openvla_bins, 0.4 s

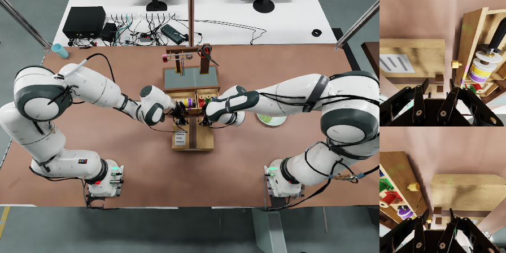R 67 -45 1020, -47 32 82, 2 93 -36, 62. L -15 -50 1021, 51 31 80, 1 -94 35, 63. Camera 1027, -1 -37 -93

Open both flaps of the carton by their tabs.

128 129 129 127 128 129 178 128 128 128 128 128 128 180
